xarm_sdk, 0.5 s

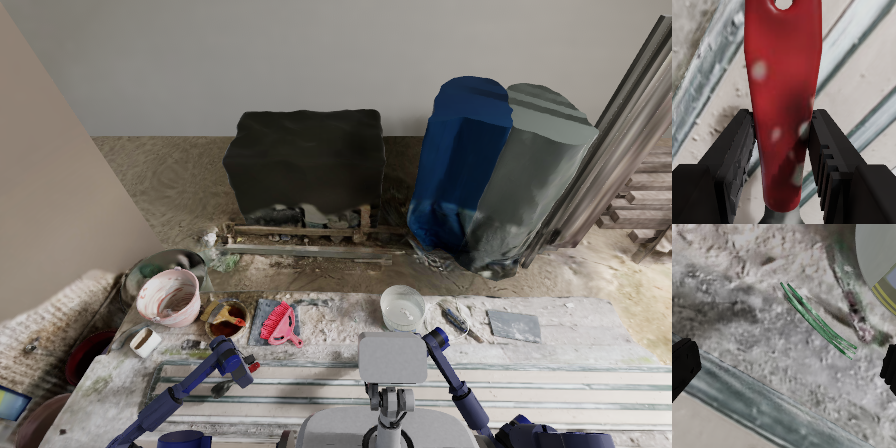R 449 -94 86, 41 20 -89, 45 -89 1, 81. L 341 445 85, 3 -4 -100, -81 -59 0, 22. Camera -50 74 1318, 68 3 -74, 3 -100 -2
right.set_servo_cartesian([448.9, -93.5, 85.6, 179.6, -27.1, 27.1])
right.set_gripper_position(842)
left.set_servo_cartesian([341.1, 444.8, 84.6, -179.9, -3.1, -53.6])
left.set_gripper_position(231)

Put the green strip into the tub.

right.set_servo_cartesian([474.9, -91.9, 38.1, 179.0, -30.6, 30.6])
right.set_gripper_position(848)
left.set_servo_cartesian([341.1, 444.9, 84.4, -179.9, -3.0, -53.7])
left.set_gripper_position(0)
